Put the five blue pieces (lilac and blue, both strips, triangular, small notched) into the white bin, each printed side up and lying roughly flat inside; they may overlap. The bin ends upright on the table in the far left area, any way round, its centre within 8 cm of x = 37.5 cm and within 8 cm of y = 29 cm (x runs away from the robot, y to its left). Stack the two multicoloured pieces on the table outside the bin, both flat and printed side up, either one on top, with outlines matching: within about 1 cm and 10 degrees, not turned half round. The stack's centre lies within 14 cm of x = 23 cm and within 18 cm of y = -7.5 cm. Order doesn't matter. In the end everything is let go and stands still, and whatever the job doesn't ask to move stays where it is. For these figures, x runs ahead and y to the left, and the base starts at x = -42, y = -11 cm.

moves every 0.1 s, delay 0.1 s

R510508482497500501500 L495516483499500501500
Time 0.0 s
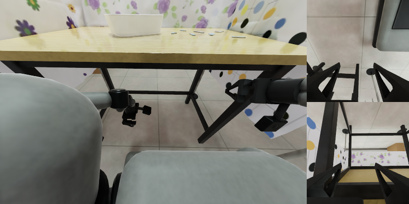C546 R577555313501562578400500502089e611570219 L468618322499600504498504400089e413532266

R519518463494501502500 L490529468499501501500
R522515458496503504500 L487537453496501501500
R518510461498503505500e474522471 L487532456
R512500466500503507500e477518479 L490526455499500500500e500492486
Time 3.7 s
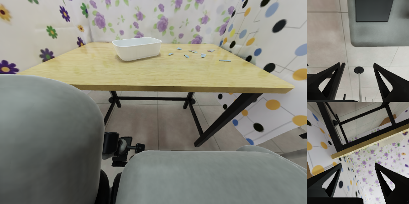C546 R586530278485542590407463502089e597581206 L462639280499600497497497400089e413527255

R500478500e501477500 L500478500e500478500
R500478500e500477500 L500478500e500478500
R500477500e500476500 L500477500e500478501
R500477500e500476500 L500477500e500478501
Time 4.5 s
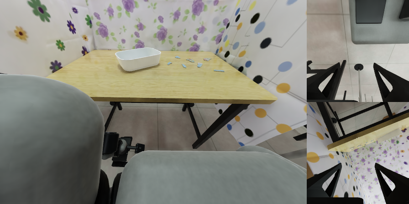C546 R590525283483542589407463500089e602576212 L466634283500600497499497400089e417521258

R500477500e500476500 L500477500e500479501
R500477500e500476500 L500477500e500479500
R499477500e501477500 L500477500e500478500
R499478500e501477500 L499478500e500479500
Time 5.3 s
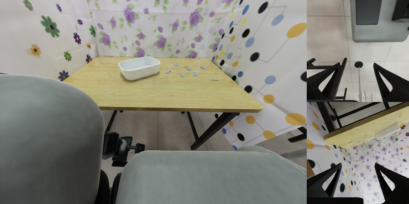C545 R589526282484542589407463500089e601577211 L465635283500600497499497400089e417522257

R500477500e501477500 L500478499e500479500
R500477500e501477500 L500478500e500479500
R500478500e500477500 L500478500e500479500
R499478500e501477500 L499477500e500478500
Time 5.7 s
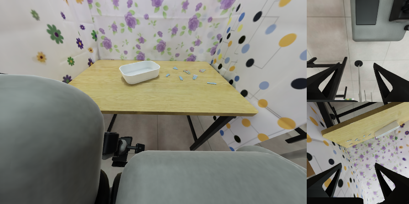C546 R587529281483542589407463500089e599580210 L463639282500600497499497400089e415526256

R500477500e501476500 L499477501e500478500
R500477500e501476500 L500477500e500478500
R500477500e501476500 L500477499e500478500
R500478500e501476500 L499477500e500478500
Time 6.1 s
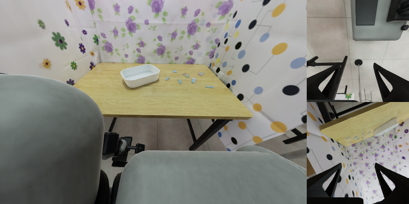C545 R588528278484542589407463500089e600579207 L464637278500600497499497400089e416524253

R500478500e501476500 L499477500e500478500
R500477500e501476500 L500477500e500479501
R500477500e501476500 L500477500e500479501
R500477500e501476500 L499477500e500478500
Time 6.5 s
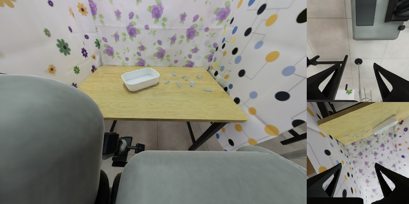C546 R588531280484542589407463501089e599582209 L464640282500600497498497400089e415527257

R500477500e501477500 L499477500e500478500
R500478500e501477500 L499478500e500479500
R500478500e500477500 L500478499e500479500
R500477500e501476500 L500477499e500479500
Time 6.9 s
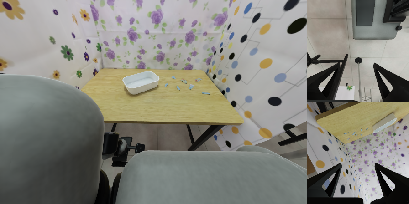C546 R585531281484542589407463501089e597582209 L462641282500600497498497400089e413528257

R500477500e501476500 L500477500e500478501
R499478500e501477500 L498478501e500479501
R500485500e500484500 L499485500e500486500
R500492500e501491500 L500492500e500493500
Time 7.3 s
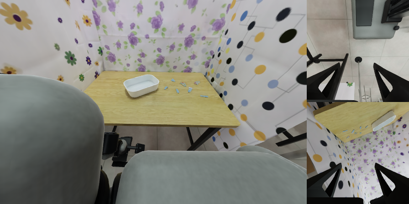C545 R589528280483542589407463500089e602580209 L465637280500600497499497400089e417525255

R500497500e501496500 L499497500e500498501
R500498500e501497500 L499498501e500499500
R500498500e501497500 L499498500e500499500
L499498500
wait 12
B500505501
B500510501
B500515500
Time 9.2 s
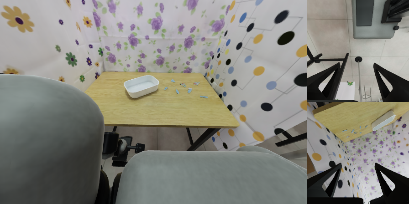C546 R587530280484542589407463501089e599581208 L464639281500600498497498400089e415526256

B500518500
B500519500
B501519500
B501519500
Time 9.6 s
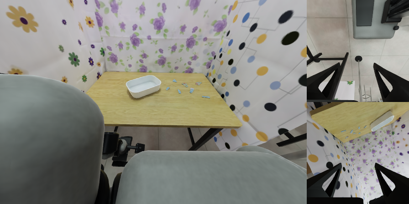C546 R588530285484542589407463501089e600581213 L464639286500600498498498400089e416526261

B501518500
B501518500
B501518500
B501519500
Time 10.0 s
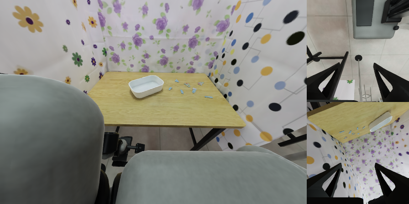C546 R585531280484542589407463501089e597582208 L461640282500600498498497400089e413527257

B501519500
B501514500
B501509500
hold
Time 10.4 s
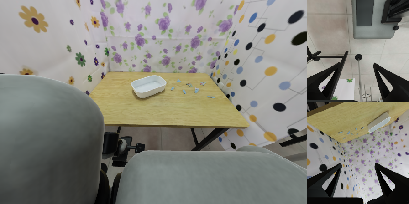C546 R587532282485542589407463502089e598583211 L463641285500600498497498400089e414528260

hold
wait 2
R502496513503499500500 L499492500501501500500
R505493527507499501500 L497485500502502500500
R505491547511498502500 L496473500502503499500
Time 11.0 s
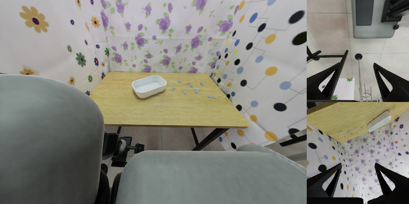C546 R590534282485540590407463501089e601585211 L464642281499600498496498400089e416528255

R505489559514497503500e510514557 L493464503501504499500
R503491564512498502500e507510555 L491459504501505500500
R501494563508498503500 L490457505502505501500
R496499564503499503500 L491456503502505500500
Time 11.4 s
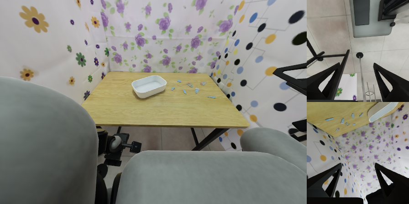C546 R593534307480528594408460493089e605590232 L462628281500600498489498401089e418517241

R494500563501500504500 L490456503502505500500
R489504562497501504500 L489457502501505500500
R488507561494502505500 L490457503501505500500
R483511558489503505500 L490456506502505501500
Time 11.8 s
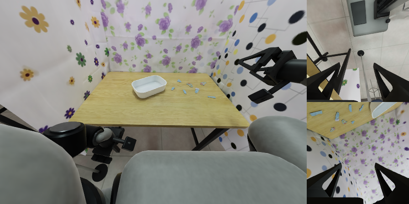C546 R591539335479531593411455495089e606591250 L458612281500600497480497402089e425510218

R481513557485505506500e516476523 L491457506502505500500
R478517555479509505500e523463522 L492458510502506499500
R475520552475511505500 L490459513502506499500
R472517539473514505500 L491464516501506499500e496505498
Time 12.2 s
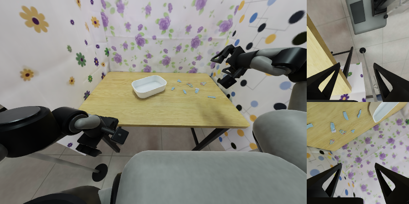C546 R580548358481553583416447514089e611582261 L454595284500600499471499404089e430512204

R473511530472516506500 L489468520500505500500e491503508
R471505516473518506500e509439529 L492471525501507501500
R473501507473520505500e503441528 L494474526501508501500
R475494494475522503500 L494481522499506500500
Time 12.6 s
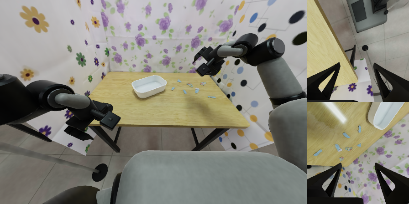C546 R568558369490582557430453554089e615562273 L450583293500600500465500406089e428513206

R471489487476523505500 L495484521499505499500
R472484476478525504500e492410507 L497488517499504499500
R479477471479528502500e484406500 L498489516499504500500
R479468465483529501500 L499492512499504500500
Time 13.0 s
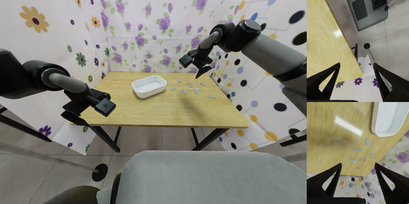C546 R555560361497597523458478588089e612535279 L447577301500600500460500408089e426509214

R476465461485529501500 L500493510500503500500
R478470463489522500500 L500495507
R482474469492517499500e473451487 L501495506
R492483484496510499500 L502498503
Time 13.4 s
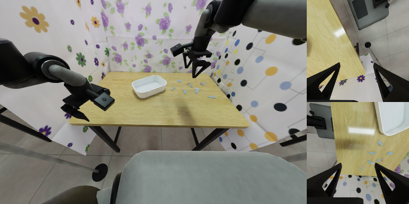C546 R547552346500600502493498600089e602508277 L446574304499600501458500409089e425508217

R497490496 L503499501
R498495501 L502499500
R500497500 L502499500
R499497500 L502499500
